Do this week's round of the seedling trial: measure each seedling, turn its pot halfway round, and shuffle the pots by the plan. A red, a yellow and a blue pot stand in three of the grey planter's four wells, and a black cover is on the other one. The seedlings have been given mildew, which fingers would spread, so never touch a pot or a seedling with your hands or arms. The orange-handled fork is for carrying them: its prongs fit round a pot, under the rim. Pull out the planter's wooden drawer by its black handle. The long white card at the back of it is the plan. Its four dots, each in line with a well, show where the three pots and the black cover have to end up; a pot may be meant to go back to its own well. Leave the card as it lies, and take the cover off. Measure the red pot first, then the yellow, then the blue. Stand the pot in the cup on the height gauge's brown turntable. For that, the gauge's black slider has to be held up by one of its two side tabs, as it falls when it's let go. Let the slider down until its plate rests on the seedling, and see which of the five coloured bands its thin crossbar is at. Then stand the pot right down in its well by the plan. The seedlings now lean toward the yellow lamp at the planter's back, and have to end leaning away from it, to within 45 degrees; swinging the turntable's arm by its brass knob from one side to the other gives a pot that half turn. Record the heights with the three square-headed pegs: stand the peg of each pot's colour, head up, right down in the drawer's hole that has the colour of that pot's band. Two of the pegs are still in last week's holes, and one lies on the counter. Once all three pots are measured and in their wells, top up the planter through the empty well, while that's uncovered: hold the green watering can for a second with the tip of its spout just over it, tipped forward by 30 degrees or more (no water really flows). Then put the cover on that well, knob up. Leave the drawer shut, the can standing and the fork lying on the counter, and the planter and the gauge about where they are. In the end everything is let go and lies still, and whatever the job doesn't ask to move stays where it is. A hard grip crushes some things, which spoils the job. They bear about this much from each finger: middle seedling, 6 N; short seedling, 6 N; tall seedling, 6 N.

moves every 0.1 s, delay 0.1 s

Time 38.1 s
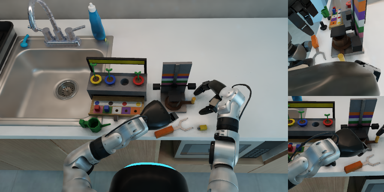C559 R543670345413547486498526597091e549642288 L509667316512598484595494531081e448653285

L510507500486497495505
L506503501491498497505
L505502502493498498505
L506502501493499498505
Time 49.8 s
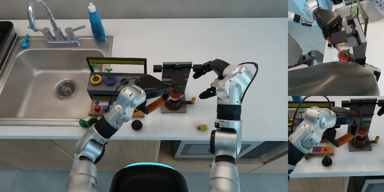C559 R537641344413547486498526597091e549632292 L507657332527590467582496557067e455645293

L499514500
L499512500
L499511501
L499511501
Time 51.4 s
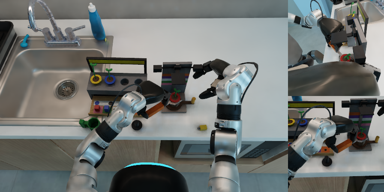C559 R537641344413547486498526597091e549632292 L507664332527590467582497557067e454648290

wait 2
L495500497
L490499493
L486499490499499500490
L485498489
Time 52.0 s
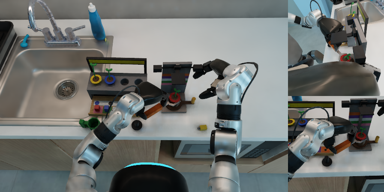C559 R537641344413547486498526597091e548632292 L504665330526591467583497556067e451649289

R499511500 L480494487499498499490
R499523500 L475490484499497499490
R499529500 L473479488500492499490
R499527501 L476468492501488498490
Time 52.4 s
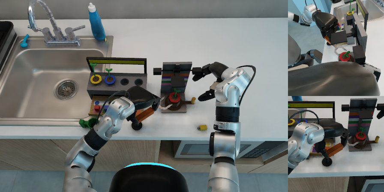C559 R538648344413547486499526596091e548635291 L495663326526591467580498560067e446650286

R499523501 L477465496501485498490
R498525501 L473472497500483499490
R498526500 L471478499501482499490
R498523500 L475484499501484499490
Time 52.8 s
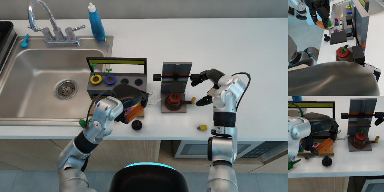C559 R537656345413547486499526597091e548640290 L487653324532591473568498573067e441649285

R499517500 L478491499501486499490
R499513500 L481497499500488499490
R499511499 L482500499500489499490
R498509499 L486500500501491499490
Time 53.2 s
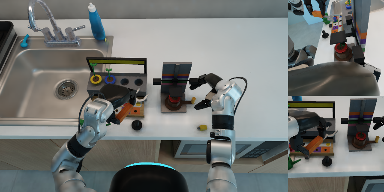C559 R538661345413548486499525597091e547642289 L480651324537590477557498582067e438648283

R498508499 L488499500501492500490
R498506499 L490499500501494500490
R499508499 L493499500500496500490
R499509499 L496500501
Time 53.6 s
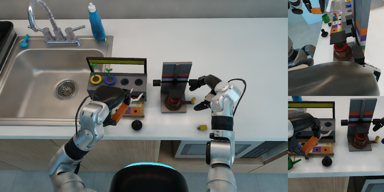C559 R538663345413548487499525597091e547643288 L477651324538590480552497586067e437649281

R499511499 L497500501
R498508499 L497500501
R498506499 L497499501
R499503499 L497500501
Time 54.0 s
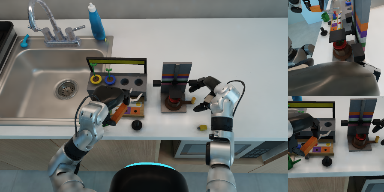C559 R537665345413548486499525597091e547643288 L477651324538590480551497586067e436649281

R499503499 L498500501
R499503499
R499502499
R499502499
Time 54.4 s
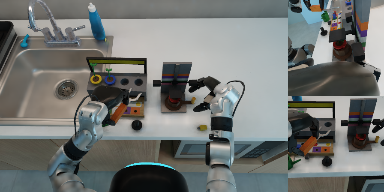C559 R537665345413547486498525597091e547643288 L477651324539590480551497586067e436649281

hold
hold
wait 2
R511498498501500501500
R522496497503500502500
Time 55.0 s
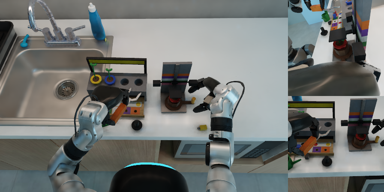C559 R538665345413547486498525597091e548645287 L477651324539590480550497586067e436649281

R521500493509501504500
R512506489514501507500
R498508489517501507500
R490505493517500506500
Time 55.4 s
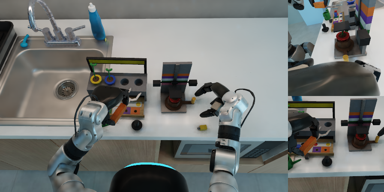C559 R542669340409541493498512599091e550650281 L477651324539590480550497586067e436649281

R484505497511500503500
R484505500506500500500
R491502493502498496500
R500502485500497494500
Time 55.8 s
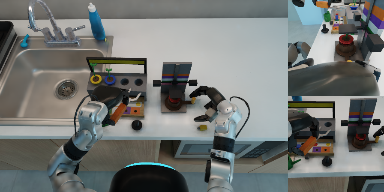C559 R537671339408540496497504600091e549656276 L477651324539590480550497586067e436649281

R506502477500493489500
R508501473500489486500
R505501472501486483500
R501501472502484483500
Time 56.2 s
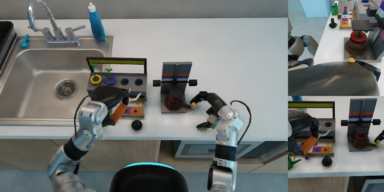C559 R540671330416552486487505599091e551658271 L477651324539590480550497586067e436649281

R497502474503484484500
R496502476503484484500
R493502479504484484500
R491502481505484484500
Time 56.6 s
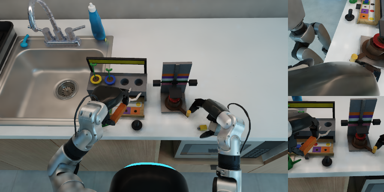C559 R538672322430566473469505595091e553660266 L477651324539590480550497586067e436649281

R486502484505485484500
R483502487506486484500
R481502491507487484500
R480503493508488484500
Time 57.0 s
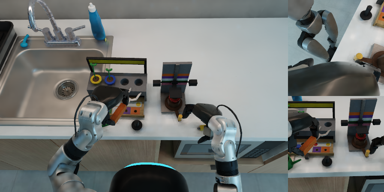C559 R532672317449580468453505588091e554661264 L477651324539590480550497586067e436649281

R481503496508490484500
R481503497508492485500
R481503500508494487500
R480502503508495488500
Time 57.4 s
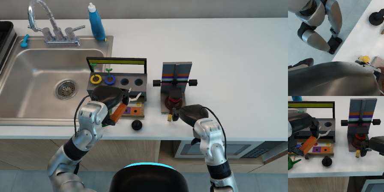C559 R524672316469591472442505581091e551662265 L477651324539590480550497586067e436649281

R480501508507496489500
R482501511506497490500
R487502510505498492500
R492503509504499493500e497496509
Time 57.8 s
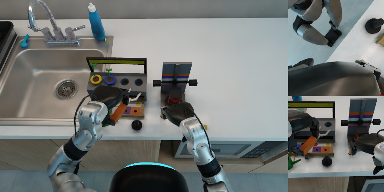C559 R518672319479595477438505578091e548662268 L477651324539590480550497586067e436649281

R494502509503500494500
R495502509503500495500
R496502508502500496500
R498501506502501497500
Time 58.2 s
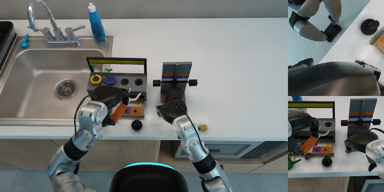C559 R515672322485597480436506577091e547661271 L477651324539590480550497586067e436649281

R498501507502501497500
R498501507502500497500
R498500509503500497500
R499500506502500498500
